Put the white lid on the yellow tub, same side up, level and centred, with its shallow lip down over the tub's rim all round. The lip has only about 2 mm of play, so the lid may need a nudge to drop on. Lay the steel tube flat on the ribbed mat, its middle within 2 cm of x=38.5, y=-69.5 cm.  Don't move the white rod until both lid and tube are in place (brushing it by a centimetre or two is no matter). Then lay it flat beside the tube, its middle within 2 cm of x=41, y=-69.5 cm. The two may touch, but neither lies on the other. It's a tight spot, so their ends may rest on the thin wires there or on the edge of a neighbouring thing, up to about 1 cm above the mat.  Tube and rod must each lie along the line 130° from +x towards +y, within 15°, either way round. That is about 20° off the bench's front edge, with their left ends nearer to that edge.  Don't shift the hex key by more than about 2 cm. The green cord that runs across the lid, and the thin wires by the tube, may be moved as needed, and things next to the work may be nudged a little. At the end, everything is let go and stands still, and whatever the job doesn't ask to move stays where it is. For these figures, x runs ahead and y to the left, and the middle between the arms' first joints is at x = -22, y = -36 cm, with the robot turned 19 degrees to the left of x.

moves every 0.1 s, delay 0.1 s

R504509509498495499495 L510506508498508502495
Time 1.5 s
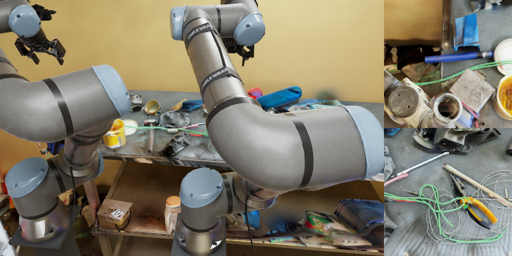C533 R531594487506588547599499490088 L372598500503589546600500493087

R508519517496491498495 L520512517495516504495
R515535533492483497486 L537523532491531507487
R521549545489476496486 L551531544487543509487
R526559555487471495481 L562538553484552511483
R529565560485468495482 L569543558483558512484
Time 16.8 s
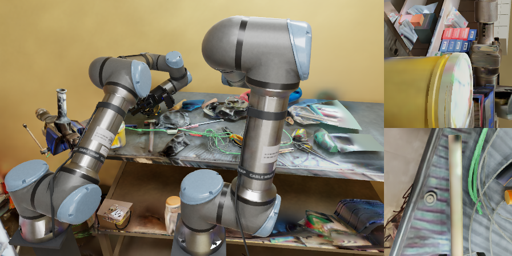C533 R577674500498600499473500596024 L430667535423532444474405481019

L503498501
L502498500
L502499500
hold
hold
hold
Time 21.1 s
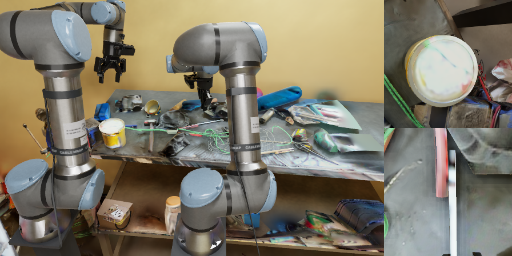C533 R514682564500600500465500594020 L411632530483595474447469421087

R499550497
R499544497
R500539498
R500530498
R500524499
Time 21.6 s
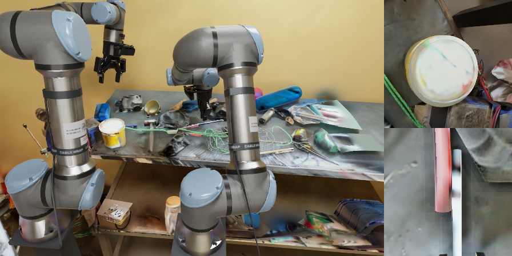C533 R513696564500600500464500593023 L411632531483595474447469421087

R500517499
R500512499
R500508499500500500476
R500505499500500500476
R500503499500500500476
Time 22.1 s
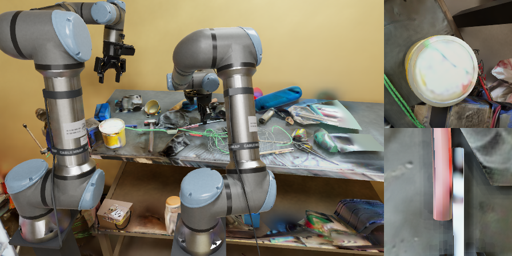C533 R513700564500600500464500593023 L411632531483595474447469421087

R500502499
R500502499500500500488
R500502499499500500493
R500502499499500500493
R500501498499500500493
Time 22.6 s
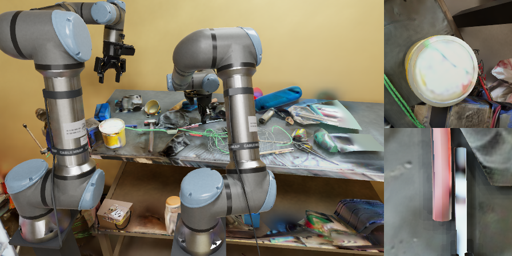C533 R513700564500600500464500593007 L411632531483595474447469421087

R500501498
R500502498
R500501498
R500501498
R500501498
R500501498
R500501498
R500502498
R500499498498500502493
R500496498497500505493
R501492498496500509493
R502487498495500513493
R504486495495500513493
R505486492495500512493
R506487488496500509493
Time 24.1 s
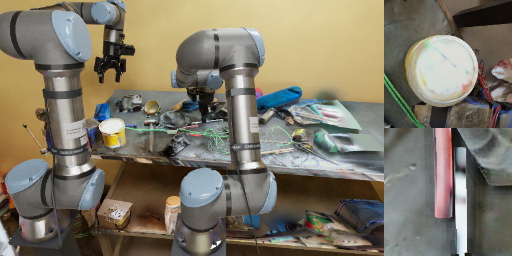C533 R514697563490599496464500593007 L411632531483595474447469421087

R507488484497500506493
R507477484500500500493
R506467484502500495493
R505460487504500490493
R503455490505501487493
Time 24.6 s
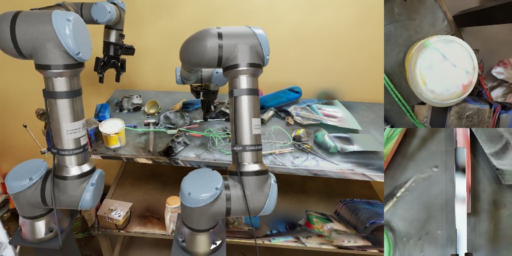C533 R515691559488599496464500593007 L411632531483595474447469421087

R501460493504500488493
R501466495504500489493
R500476496502500493493
R500484497501500495493
R500491498
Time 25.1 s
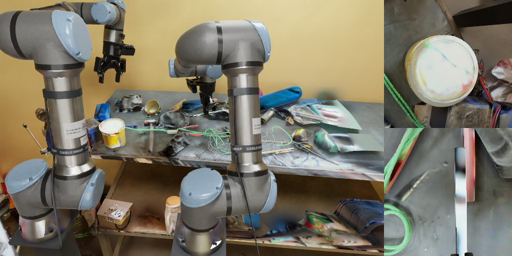C533 R516682558499600500464500593007 L411632531483595474447469421087

R500494498
R500496498
R500497499
R500498499
hold
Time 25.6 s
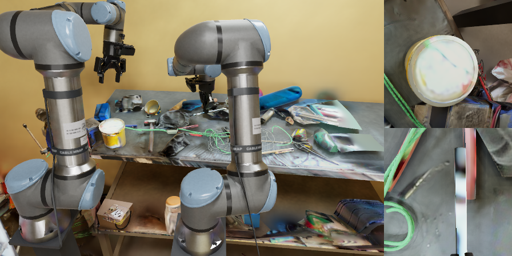C533 R516680557500600500464501593007 L411632531483595474447469421087

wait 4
R506490496
R512480491
R526469480
R540461470500502500493
R558470455500503500493
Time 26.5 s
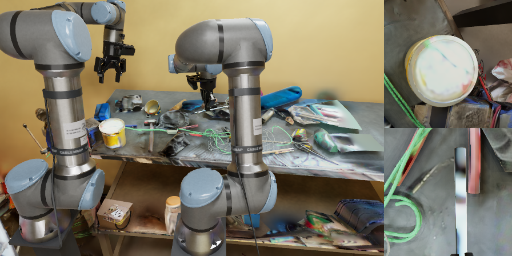C533 R519675555500600500464500593007 L411632531483595474447469421087

R572480444500505500493
R583492436500506500493
R589499430500506500493
R592503429500507500493
R594505428501507500493
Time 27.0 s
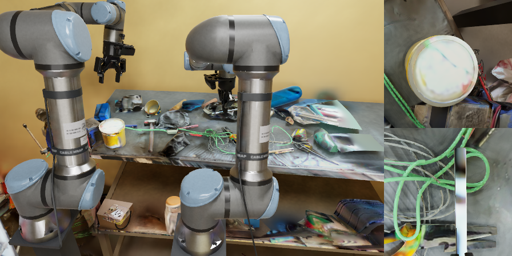C533 R542670537500600499469501595007 L411632531483595474447469421087

R591512430501506500493
R587518433501506500493
R575531442500504500493
R564542450500503500493
R552554459
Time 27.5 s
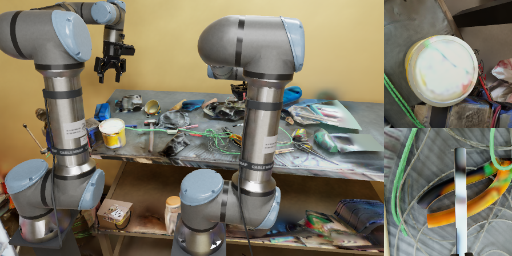C533 R568675518500600500475500597007 L411632531483595474447469421087

R544563465
R531562475
R521558483
R512548490
R507539494
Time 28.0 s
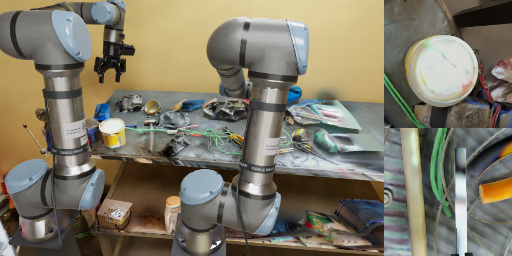C533 R578692510500600500476500597007 L411632531483595474447469421087

R504530497
R502522498
R501516499
R501512499
R501508499
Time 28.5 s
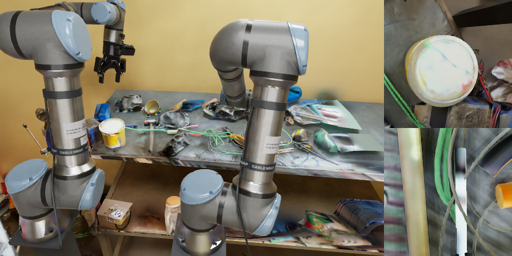C533 R579699509500600500476500597007 L411632531483595474447469421087

R501506499
R501504499
R501503499
R501502499
hold
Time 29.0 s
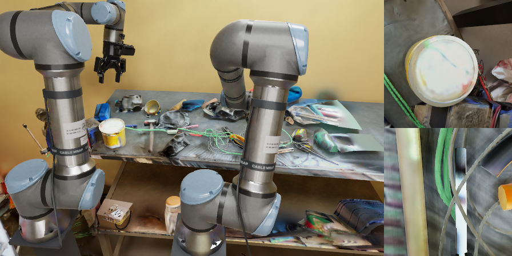C533 R579700509500600500476500597007 L411632531483595474447469421087

hold
R500500500500500500514
R500500501500500500507
R499500501500500500507
R499500502500500500507
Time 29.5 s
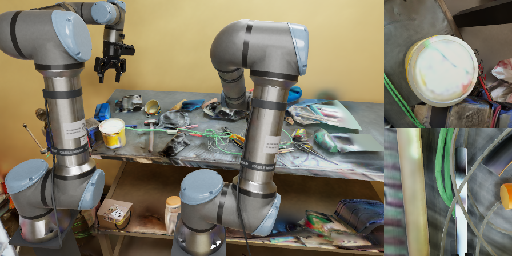C533 R579701509500600500476500597013 L411632531483595474447469421087

R499495502
R499489502
R499481502
R499473501
R500457501
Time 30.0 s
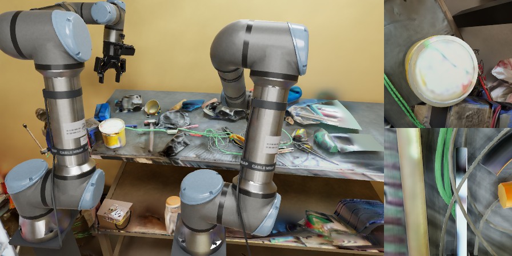C533 R579698509500600500476500597014 L411632531483595474447469421087

R500444501
R503424502500500500527
R506409502500500500527
R509397503500500500540
R511390502500500500540
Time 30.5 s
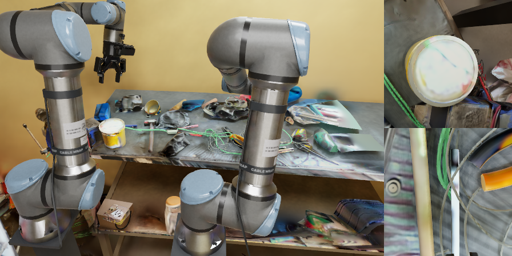C533 R580679510500600500476500597025 L411632531483595474447469421087

R511398502500500500540
R510407501500500500540
R508426500500500500537
R506442500500500500534
R504461499500500500525
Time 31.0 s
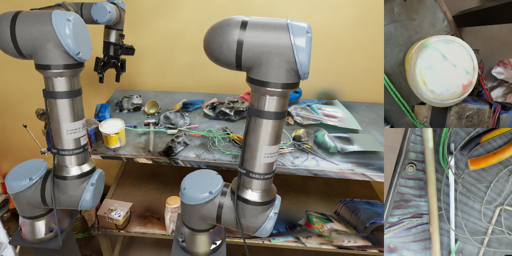C533 R583652511500600500476500597075 L411632531483595474447469421087

R502475499500500500513
R501486499
R500492499
R500496499
hold
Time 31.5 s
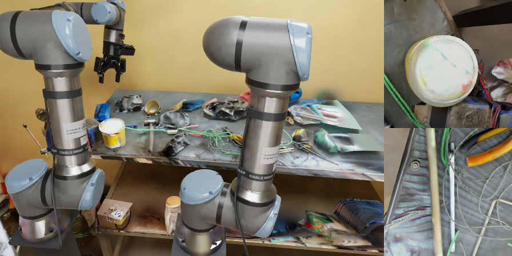C533 R584645511500600500476500597087 L411632531483595474447469421087

hold
hold
R500502500
R500502500
R500502501
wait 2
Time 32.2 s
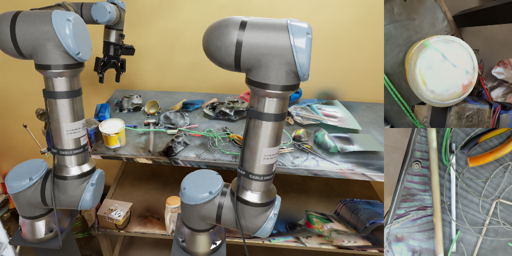C533 R584645510500600500476500597087 L411632531483595474447469421087

hold
hold
hold
hold
hold
hold
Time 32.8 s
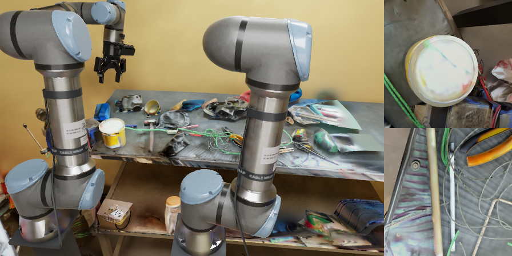C533 R584646511500600500476500597087 L411632531483595474447469421087

hold
hold
hold
hold
hold
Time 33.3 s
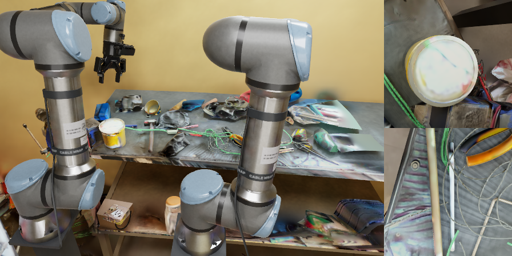C533 R584645511500600500476500597087 L411632531483595474447469421087

hold
hold
hold
hold
hold
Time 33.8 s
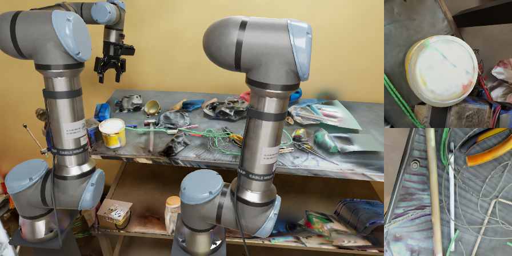C533 R584645511500600500476500597087 L411632531483595474447469421087

done
